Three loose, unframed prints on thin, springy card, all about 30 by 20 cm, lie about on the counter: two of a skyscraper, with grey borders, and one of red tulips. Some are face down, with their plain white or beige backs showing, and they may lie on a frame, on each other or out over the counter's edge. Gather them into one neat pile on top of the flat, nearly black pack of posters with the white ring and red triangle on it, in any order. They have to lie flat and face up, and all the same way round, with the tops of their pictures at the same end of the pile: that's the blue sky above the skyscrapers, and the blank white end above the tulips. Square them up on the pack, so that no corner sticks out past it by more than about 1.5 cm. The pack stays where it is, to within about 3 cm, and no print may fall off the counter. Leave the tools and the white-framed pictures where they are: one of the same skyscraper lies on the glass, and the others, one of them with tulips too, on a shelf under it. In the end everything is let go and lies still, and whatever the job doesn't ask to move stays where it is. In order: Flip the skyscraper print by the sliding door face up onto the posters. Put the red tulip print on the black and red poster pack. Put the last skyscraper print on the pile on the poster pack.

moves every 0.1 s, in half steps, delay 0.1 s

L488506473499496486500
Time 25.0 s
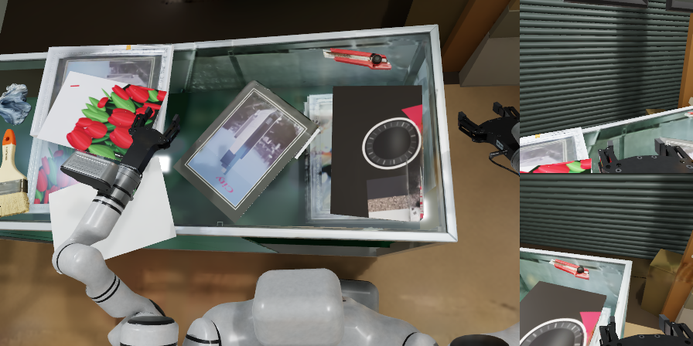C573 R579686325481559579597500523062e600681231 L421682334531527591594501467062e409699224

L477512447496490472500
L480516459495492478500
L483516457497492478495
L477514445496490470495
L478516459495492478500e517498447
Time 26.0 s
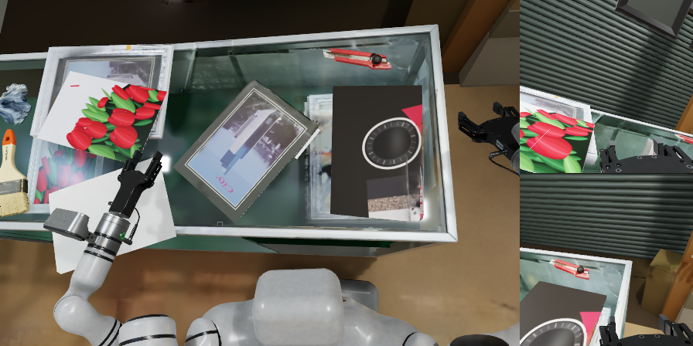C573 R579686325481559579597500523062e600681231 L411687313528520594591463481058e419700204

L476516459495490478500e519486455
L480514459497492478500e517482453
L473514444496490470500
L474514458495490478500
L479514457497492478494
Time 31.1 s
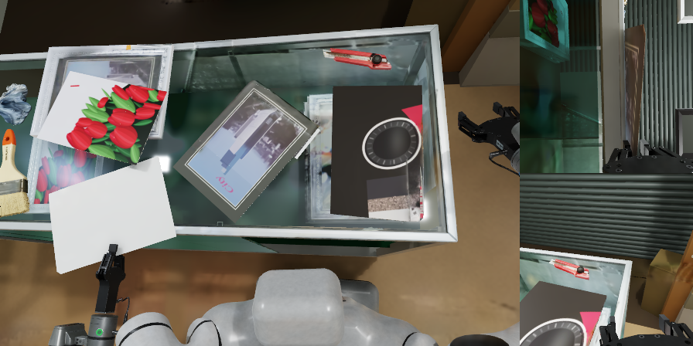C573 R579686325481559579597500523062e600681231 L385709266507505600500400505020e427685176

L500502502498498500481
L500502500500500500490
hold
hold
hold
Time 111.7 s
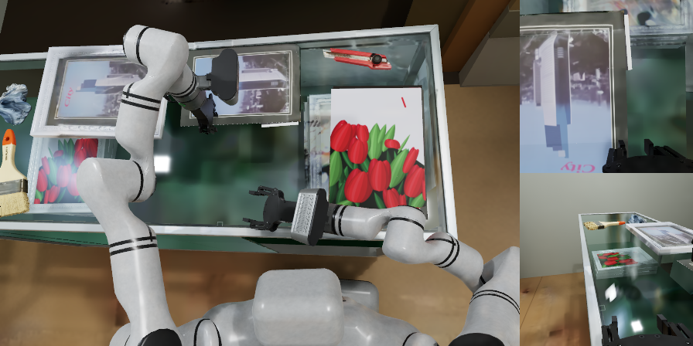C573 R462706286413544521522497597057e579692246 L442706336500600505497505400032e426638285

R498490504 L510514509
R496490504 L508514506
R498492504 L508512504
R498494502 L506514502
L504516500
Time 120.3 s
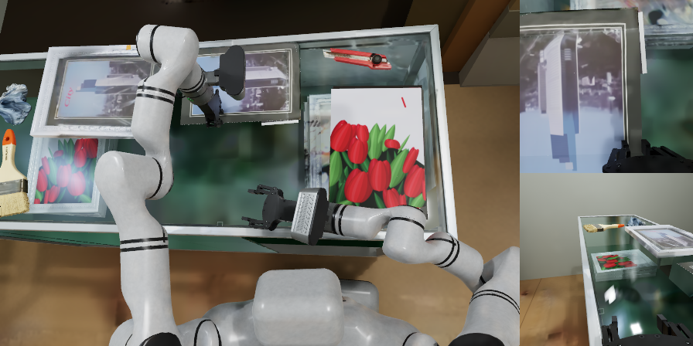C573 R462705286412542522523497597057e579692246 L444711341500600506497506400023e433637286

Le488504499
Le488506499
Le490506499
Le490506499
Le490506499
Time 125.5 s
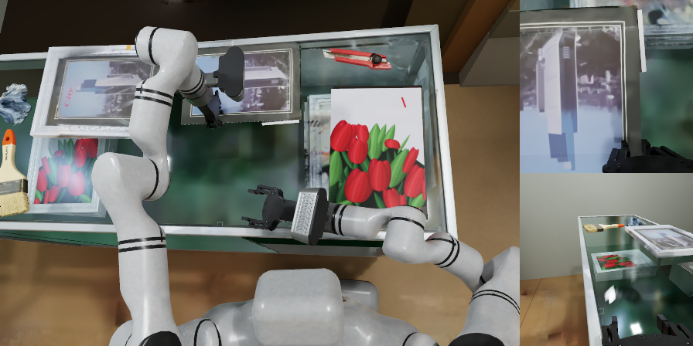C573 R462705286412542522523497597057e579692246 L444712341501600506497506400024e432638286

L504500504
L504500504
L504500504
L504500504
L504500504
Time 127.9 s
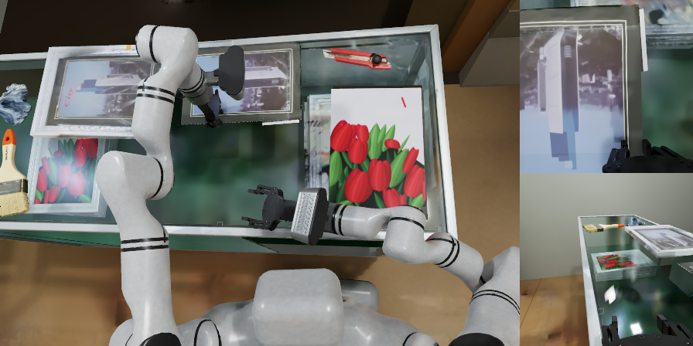C573 R462705286412542522523497597057e579692246 L444712341500600505497505400025e434637286

hold
L500496500
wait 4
R503494516490510505500 L500500496
R504488532477520511500 L499500490
R506488540471524512500 L499506490
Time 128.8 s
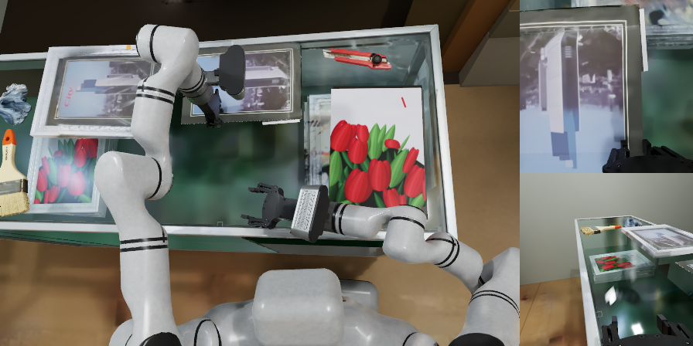C573 R462704288412541524527503596057e578693246 L445711341500600506497506400025e433637286

R504488536471522514500 L495510490
R504488536471522514500 L495510490
R504488538471524512500 L495506490
R504488538471522512500 L497504490
R502488536473522512500e489500509 L497504490
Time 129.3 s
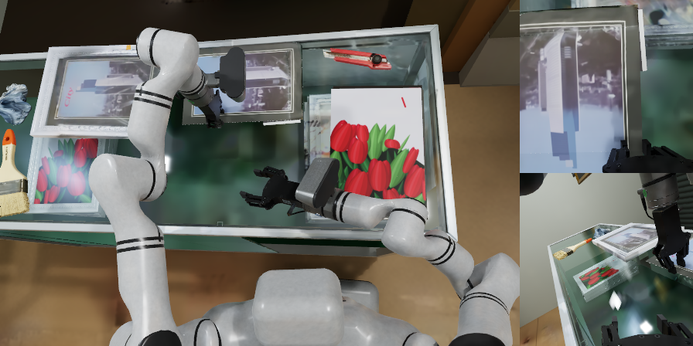C573 R464700298413538532545532584057e573696244 L445711341500600508497508400025e430639286

R502490536471522514500e491498512 L495504490
R500492534473520512500 L495504490
R500494536473522514505 L496504492
R494494532473520516505 L498504496
R494498534471520516500e491498510
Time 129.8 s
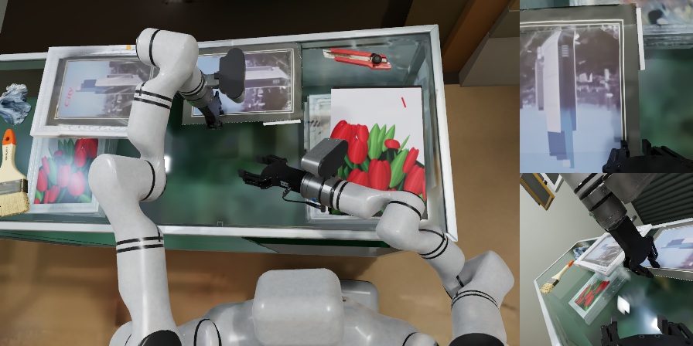C573 R464698308416536540554557562059e568697246 L444712340500600507497507400025e430639286

R494502534473520516500e499494512
R496502532477520515500
R496504532473520516500
R490502531473520518500e484502505
R490504531473520518500e489498509
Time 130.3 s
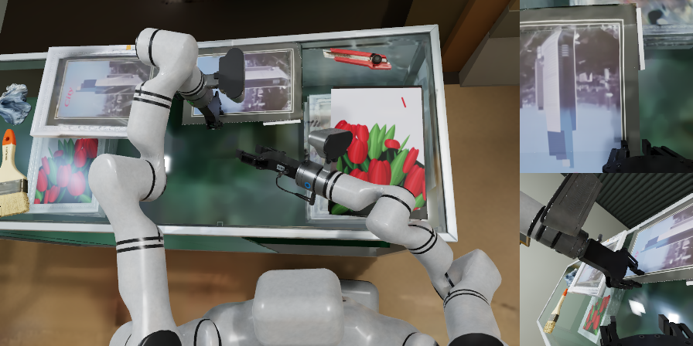C573 R463698315418534546552577537061e564698246 L444712340500600506497506400025e430639286

R490504529475520517500
R492504532473520518500
R488502529473520518500e479498511
R490504531471520518500e487494517
R492502532475518517500 L500500502
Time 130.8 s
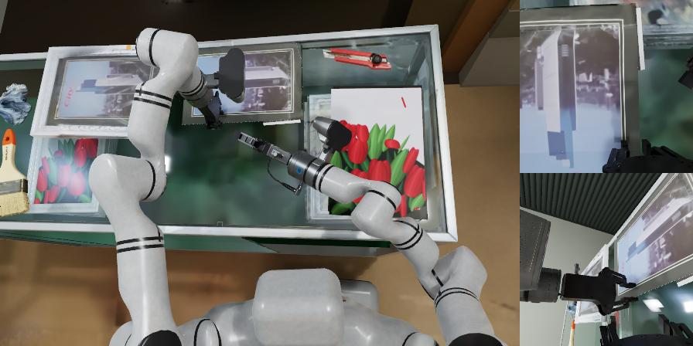C573 R461699324422533553540592502061e558698248 L444712340500600506497506400025e430639286

R494504532475520517500 L500500504
R490506525479514513500 L500500508
R491506519485508509500e507486522 L499500510
R495506518490506507500e522482527 L501500512
R503508518 L501500510
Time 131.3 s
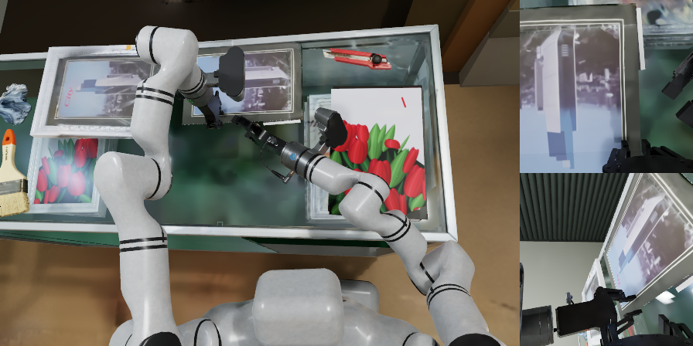C573 R459700331425534557527594480061e554697250 L444712340501600505497505400024e433637286

R503508516 L500500508
R501508512 L500500508
R501506514e529478526 L500500506
R503506514e534474530 L500500506
R507504512 L500500506
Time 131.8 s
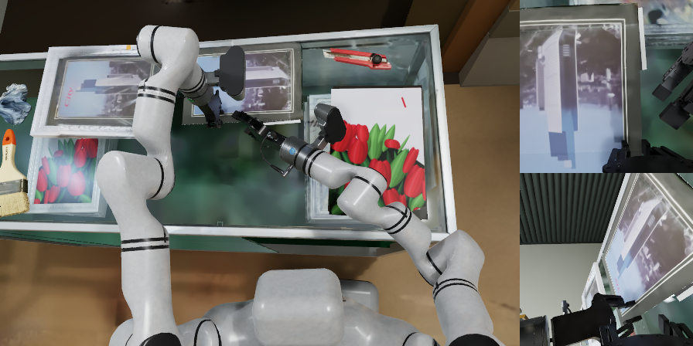C573 R459702334425534557526594478061e558694254 L444712341500600505497505400023e434637286

R506502506 L500500506
L500500506
L500500506
L500500506
L500500506
L500500506
L500500506
L500500506
L500500506
L500500506
L500500506
L500500506
L500498506
L500498506
L500498506
L500498506e486504499
L500498506e486506499
L500498506e486506499
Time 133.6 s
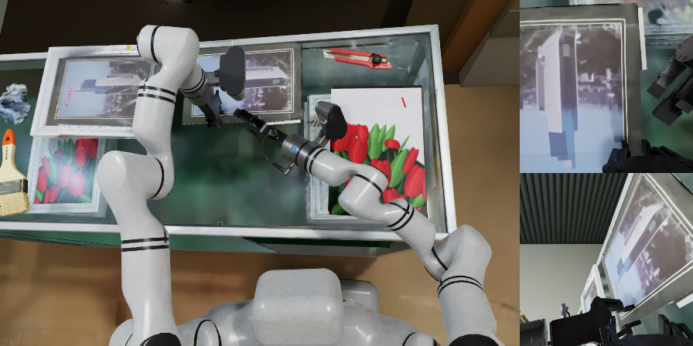C573 R459702335425534557527594479061e560693256 L444712341500600505497505400023e434637286

L500498506e486506499
L500498506e486506499
L500498506e486506499
L500498504e486506499
L500498504e484506499
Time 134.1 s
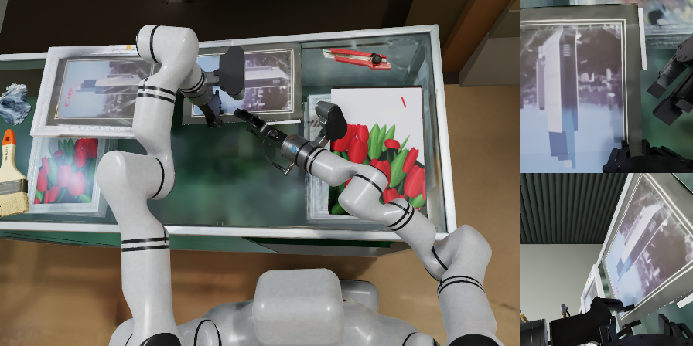C573 R459702335425534557527594479061e560693256 L444712341500600505497505400023e434637286

L500498504e486506499
L500498504e488506499
L500498504e486506499
Le486506499
Le486506499
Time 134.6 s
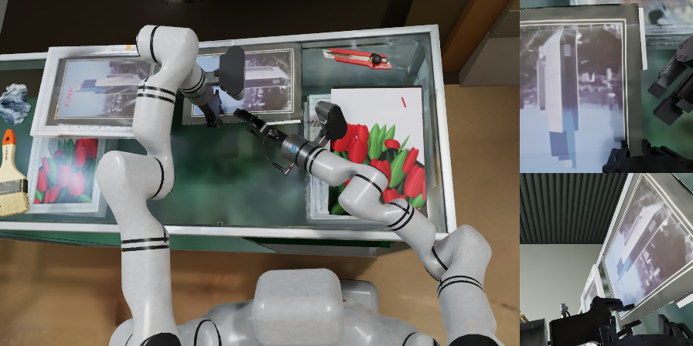C573 R459702335425534557527594479061e560693256 L444712341500600505497505400025e434637286

L500500504e486506499
Le486508499
Le484508499
Le484508499
Le484508499
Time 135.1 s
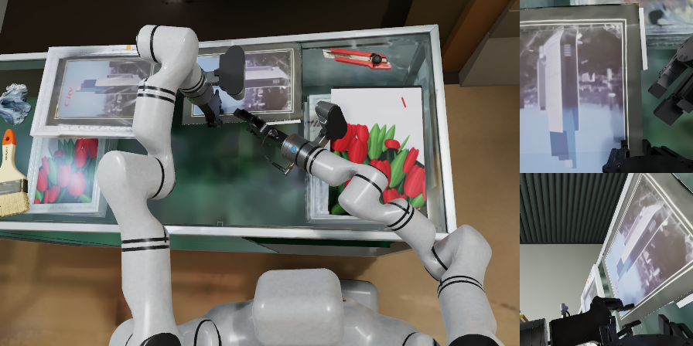C573 R459702335425534557527594479061e560693256 L444712341500600505497505400025e434637286

Le484508499
L500486504504500500500e474506498
R500500502 L500472504506500500500e468502498
R501498514 L500464504508502498500
R501498524e516472529 L500462506508500498500
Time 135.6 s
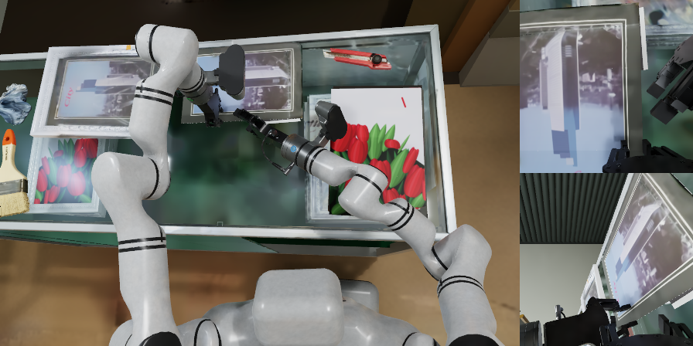C573 R459702335425534557527594479061e560693256 L444710341500600507497507400025e432637286

R504498532e518466535 L498476506
R506498534 L500488504
R504496526500502504488 L494466502510502501500
R501494512499502512488 L488440499516504499500
R504494506499502516477 L468432496522504499500
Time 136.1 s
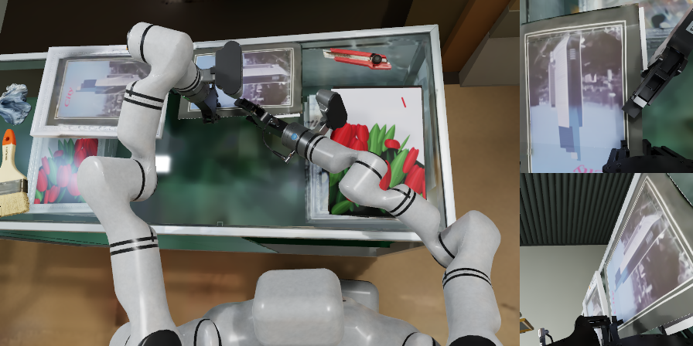C573 R460702342425532558524595479054e563687262 L445702342501599514496514401026e425636285

R506500504495502514483e516500497 L448438491524500499500
R504498504495502514490e514496501 L439444484524500501500
R508494508499504514482 L430458490526500502505
R508496508497504514483 L432474494524500501505
R504500506497502512490 L440486494518498501500
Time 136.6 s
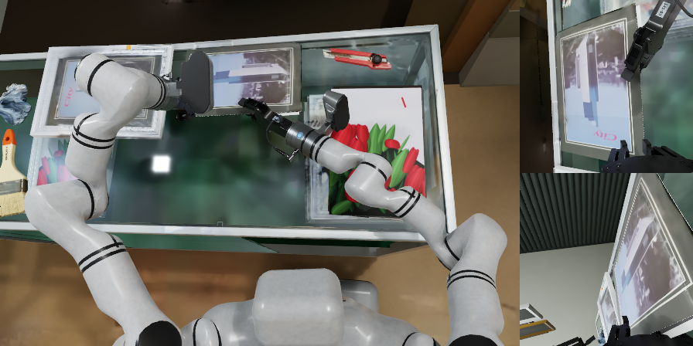C573 R460700343422523558511596476025e565688260 L434688342503593537495537407027e405637277

R502500504497502510479 L452490493514498501508
R506500506498502508481 L458492495512498501508
R504500504500500506491e510492505 L464494496510498501505
R504504502 L470496494508498500500
R504502502498502502500 L474498494506498500500
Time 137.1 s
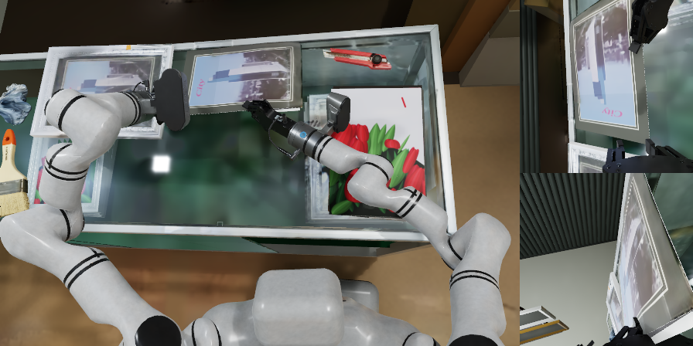C573 R461699344421518559503597475001e567687260 L425685342503587549495549413036e394641269

R504502502 L478498495506498500500
R502504502498502504499e506494504 L480498495506500500500
R502504502e508490506 L484500495
R504502502502500502499 L490502495
R504500504500500506499 L496500496
